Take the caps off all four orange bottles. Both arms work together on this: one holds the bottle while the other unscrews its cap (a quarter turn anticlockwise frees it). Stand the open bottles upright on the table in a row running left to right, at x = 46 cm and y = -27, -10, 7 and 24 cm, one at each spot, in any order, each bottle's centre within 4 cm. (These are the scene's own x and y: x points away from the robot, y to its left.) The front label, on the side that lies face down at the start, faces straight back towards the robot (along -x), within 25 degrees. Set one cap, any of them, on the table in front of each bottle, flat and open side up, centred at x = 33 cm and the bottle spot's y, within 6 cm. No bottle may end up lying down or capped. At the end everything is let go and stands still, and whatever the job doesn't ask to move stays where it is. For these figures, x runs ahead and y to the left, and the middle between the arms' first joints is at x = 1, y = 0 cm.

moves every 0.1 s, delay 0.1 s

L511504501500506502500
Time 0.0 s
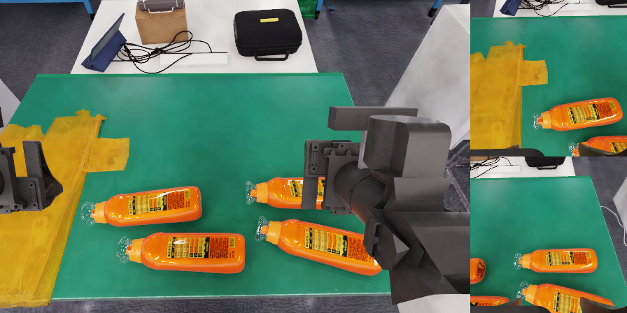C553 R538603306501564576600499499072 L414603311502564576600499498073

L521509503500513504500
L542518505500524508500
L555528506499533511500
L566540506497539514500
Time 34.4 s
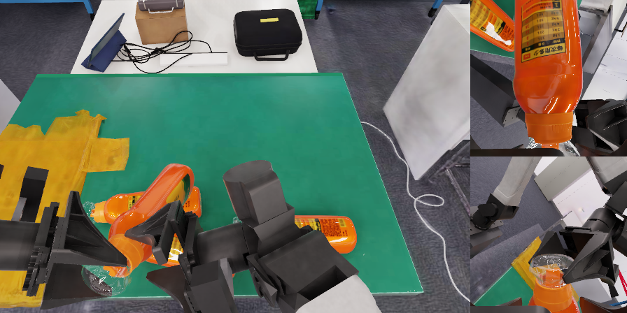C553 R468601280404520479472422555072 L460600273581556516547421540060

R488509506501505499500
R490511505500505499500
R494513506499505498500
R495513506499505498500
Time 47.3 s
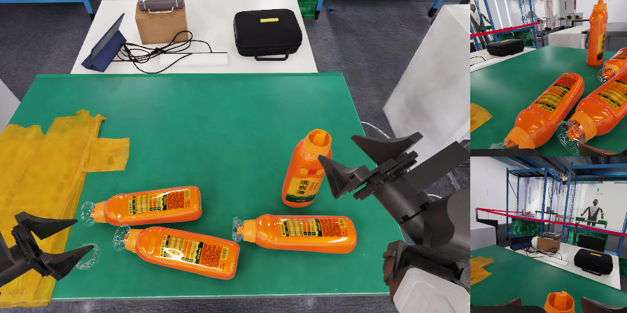C553 R544601324447489584584487552075 L416649308574511566565510425074

R448497464505471477500 L511508500492509520500
R441496464509468476500 L510510498491511523500
R438493464513467476500 L508511494491513525500
R439492465516467477500 L505511492491514527500
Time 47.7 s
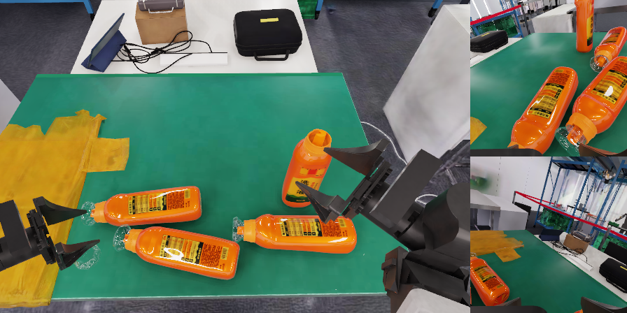C553 R531601313425500566563468571075 L422647312578527556553519417074

R441493464517468480500 L501509489491515527500
R443496464517469483500 L499507488491516527500
R445499462517470486500 L496505488492518527500
R447499460518471488500 L494506487491519526500
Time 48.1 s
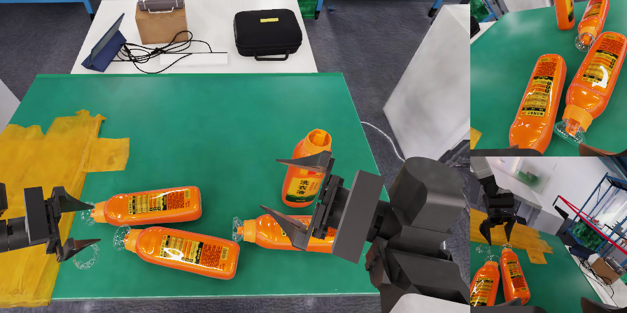C553 R513600305408509539529447580075 L425646313577548542533527409074

R448498459519471490500 L492509486490520526500
R448498460519471491500 L491513485488520526500
R445501459519469492500 L493517484487521527500
R442505458520468492500 L494519485488522528500
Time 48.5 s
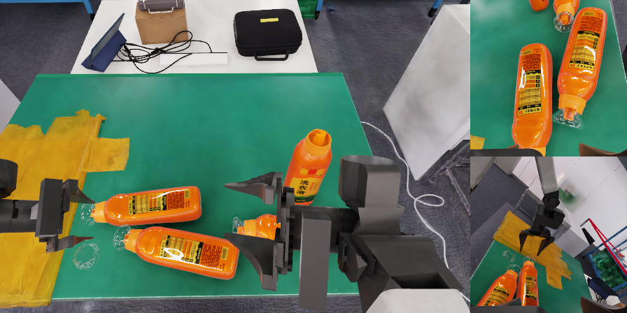C553 R496600294402515511498431572075 L425644313570566526508528404074

R448507466516475494500 L499526487490518523500
R457508477513483495500 L501532489491513518500
R470504491510493496500 L501533492493507512500
R478504501507499498500 L501530496496503508500
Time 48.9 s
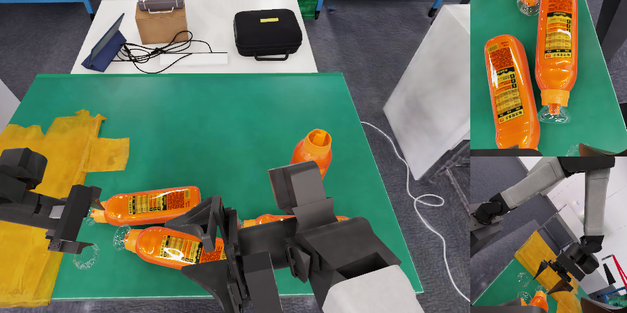C553 R479602282403519484475423559075 L428649310560580508486521403074

R488503505505502498500 L499522498498501506500
R494497507505503499500 L498518500499500505500
R497492506505503500500 L497515502499500504500
R497492504505502500500 L497514503500500503500
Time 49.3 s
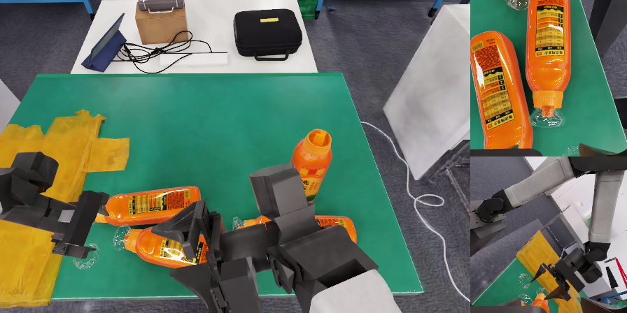C553 R476605282404521483473423558075 L429652309558582505483518403074

R498494502504501500500 L497514502499500503500
R498495501503501500500 L498513502499500503500
R498496500 L498512501499500503500
R499497500 L499507500
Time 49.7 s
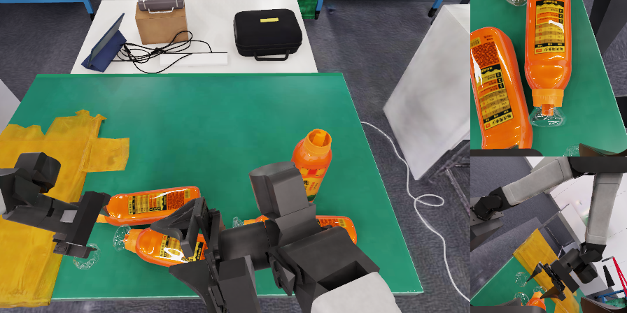C553 R475603283404522485474421556075 L428654309556582504483517403074

L499503500
hold
R500502500
hold
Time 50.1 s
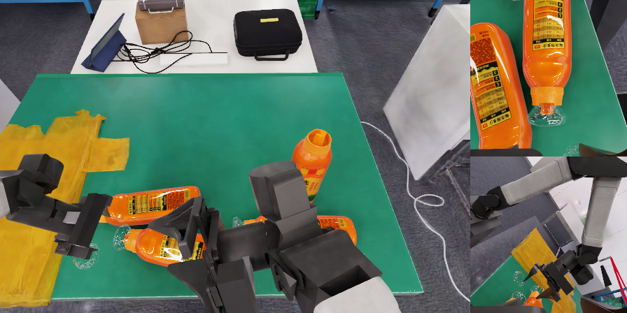C553 R475602283403522486474420555075 L428655309555583505482517403074

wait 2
L515506499
L526510499
L526510499
L518512502
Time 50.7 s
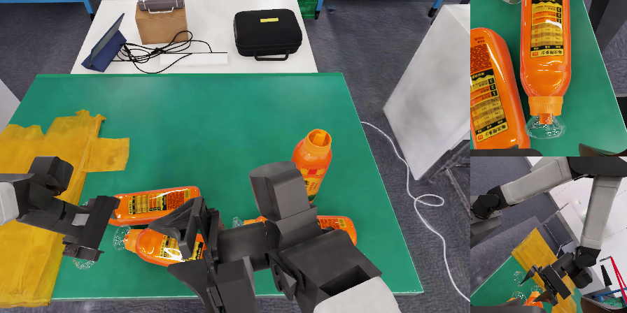C553 R475602283403522486474421555075 L433658308555584503480516403074

L508514505
L503513504
L501511503
L501505502
